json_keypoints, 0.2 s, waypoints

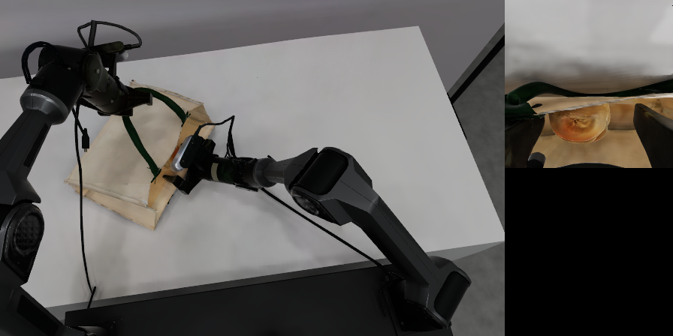R 391 140 39, 45 74 -49, -85 53 1, 86. L 434 209 230, 29 -4 -96, 13 99 0, 13. Camera -13 10 880, 40 -6 -92, -14 -99 0
{"right": {"points": [336.9, 50.5, 98.1, 436.4, 111.6, 38.3, 346.3, 167.5, 39.5]}, "left": {"points": [399.8, 213.9, 344.6, 436.5, 225.5, 229.8, 432.1, 193.3, 229.7]}}

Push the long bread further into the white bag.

{"right": {"points": [329.8, 31.6, 107.5, 431.4, 92.4, 50.4, 341.0, 149.8, 51.2]}, "left": {"points": [400.1, 213.8, 344.7, 435.8, 219.2, 229.8, 433.1, 199.4, 229.8]}}
